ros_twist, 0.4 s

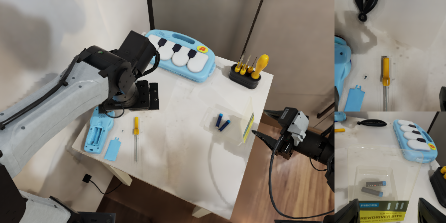R 260 -167 116, 57 75 -34, 82 -52 23, 58. L 302 171 126, 25 1 -97, 10 -100 1, 97. Camera 7 58 709, 43 3 -90, 4 -100 -2

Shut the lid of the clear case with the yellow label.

right_twist: {linear: {x: 0.060, y: 0.095, z: -0.026}, angular: {x: -0.02, y: 0.21, z: 0.16}}
right_gripper: {position: 0.044}
left_twist: {linear: {x: 0.000, y: 0.000, z: -0.003}, angular: {x: 0.01, y: 0.02, z: 0.00}}
left_gripper: {position: 0.098}
